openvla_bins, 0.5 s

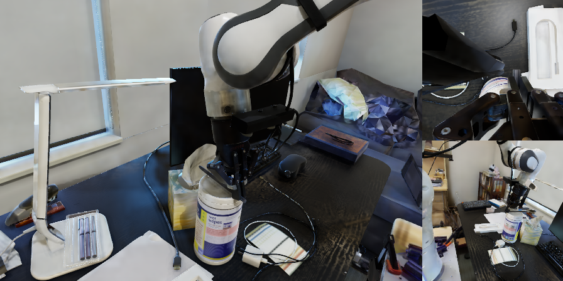R 58 111 571, 14 97 21, -76 24 -61, 9. Camera 575, 8 -89 -46

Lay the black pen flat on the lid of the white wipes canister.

127 128 128 128 129 128 94
